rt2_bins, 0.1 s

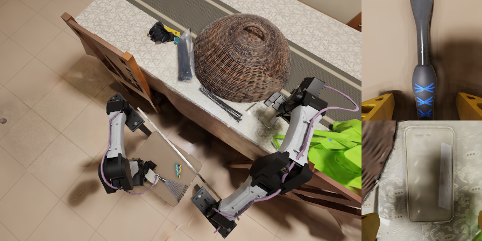R 509 -191 92, 28 2 -96, 7 -100 0, 93. L -139 22 -293, 9 -35 -93, -97 -24 -1, 59. Camera 35 -62 809, 17 18 -97, 74 -68 0

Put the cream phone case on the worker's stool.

0 130 128 117 128 128 128 1 128 128 128 128 128 128 93
